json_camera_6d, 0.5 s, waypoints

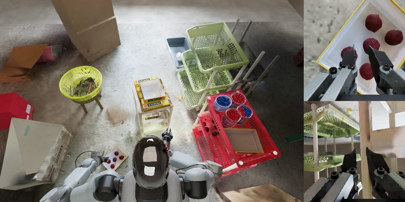R 151 238 1461, 24 -51 83, -96 -25 12, 14. L -403 511 1507, 18 15 97, 98 -2 -18, 19. Camera 1666, 0 -53 -85
{"right": {"position": [0.151, 0.238, 1.461], "rotation": [-0.144, 0.825, 0.547, -0.961, -0.248, 0.121], "gripper": 0.014}, "left": {"position": [-0.403, 0.511, 1.507], "rotation": [0.010, -0.988, 0.153, 0.983, -0.018, -0.180], "gripper": 0.019}}

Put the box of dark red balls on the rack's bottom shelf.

{"right": {"position": [0.213, 0.263, 1.458], "rotation": [-0.203, 0.813, 0.546, -0.933, -0.330, 0.144], "gripper": 0.090}, "left": {"position": [-0.404, 0.512, 1.507], "rotation": [0.662, -0.750, 0.000, 0.728, 0.643, -0.238], "gripper": 0.018}}
